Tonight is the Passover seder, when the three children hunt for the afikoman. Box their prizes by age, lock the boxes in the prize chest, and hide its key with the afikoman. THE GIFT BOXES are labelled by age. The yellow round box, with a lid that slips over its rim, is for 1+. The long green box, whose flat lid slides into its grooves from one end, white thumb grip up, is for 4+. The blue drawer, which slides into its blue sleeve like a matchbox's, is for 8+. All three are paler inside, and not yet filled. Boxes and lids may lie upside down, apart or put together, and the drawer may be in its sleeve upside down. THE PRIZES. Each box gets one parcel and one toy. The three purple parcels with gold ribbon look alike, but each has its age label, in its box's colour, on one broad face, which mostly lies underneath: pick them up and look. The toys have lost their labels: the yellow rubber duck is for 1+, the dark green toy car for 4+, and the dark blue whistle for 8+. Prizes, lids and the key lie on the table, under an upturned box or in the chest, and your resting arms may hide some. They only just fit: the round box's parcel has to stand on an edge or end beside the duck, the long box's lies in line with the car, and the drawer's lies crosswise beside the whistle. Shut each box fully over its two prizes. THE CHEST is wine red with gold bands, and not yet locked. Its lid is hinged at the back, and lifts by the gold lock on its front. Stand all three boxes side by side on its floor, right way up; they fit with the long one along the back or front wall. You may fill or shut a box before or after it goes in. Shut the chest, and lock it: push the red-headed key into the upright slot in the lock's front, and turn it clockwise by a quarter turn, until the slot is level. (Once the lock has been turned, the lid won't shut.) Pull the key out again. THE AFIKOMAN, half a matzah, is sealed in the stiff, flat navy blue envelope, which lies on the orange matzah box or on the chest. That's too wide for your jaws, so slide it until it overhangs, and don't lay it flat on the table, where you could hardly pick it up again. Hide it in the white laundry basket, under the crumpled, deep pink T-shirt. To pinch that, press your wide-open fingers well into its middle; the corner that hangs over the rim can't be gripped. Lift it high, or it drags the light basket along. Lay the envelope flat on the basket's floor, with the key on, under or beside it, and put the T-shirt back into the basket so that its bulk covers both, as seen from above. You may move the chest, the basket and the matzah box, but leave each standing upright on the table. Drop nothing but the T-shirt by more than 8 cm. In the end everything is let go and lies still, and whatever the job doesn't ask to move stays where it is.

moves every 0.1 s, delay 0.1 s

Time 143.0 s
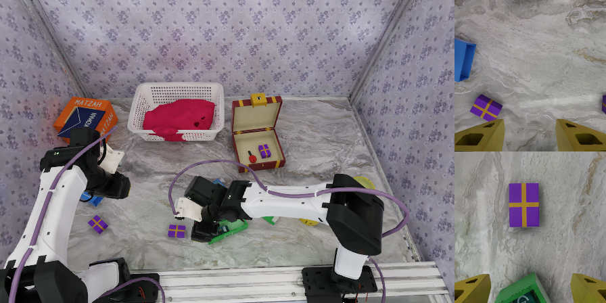C555 R482695319456590504509500600057 L427675337503597524599500489036

R488495498500498505500 L500498504
R491497499500498504500 L499498503
R495498500 L499498503
L499499503
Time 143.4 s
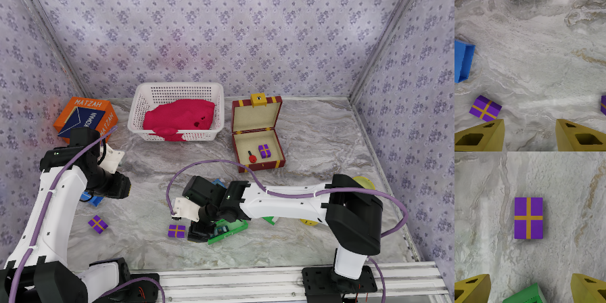C555 R479694318452587503507500600057 L427675337503597525599499489036

L499500502
hold
R502501501
R502501501
